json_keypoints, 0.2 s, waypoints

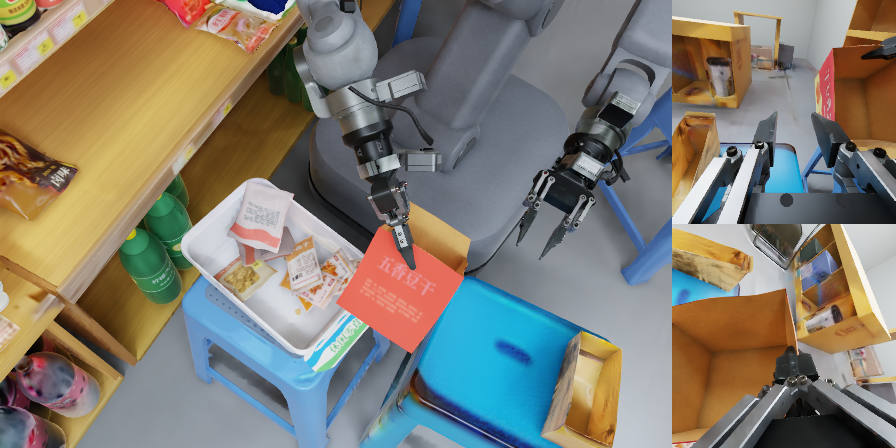R 441 255 271, 40 77 -50, 63 16 76, 2. L 284 364 226, 98 10 -15, 12 -99 9, 36. Camera 762 372 960, -38 -30 -88, -64 77 2
{"right": {"points": [393.1, 162.8, 330.8, 434.4, 253.0, 262.5, 448.1, 256.6, 278.9]}, "left": {"points": [165.8, 351.7, 243.8, 287.1, 336.5, 228.2, 280.4, 391.9, 222.9]}}

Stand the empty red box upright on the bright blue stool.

{"right": {"points": [388.5, 176.1, 331.3, 422.0, 265.1, 257.4, 436.1, 268.8, 271.0]}, "left": {"points": [169.5, 336.8, 244.0, 291.0, 321.5, 230.2, 284.5, 376.4, 224.6]}}
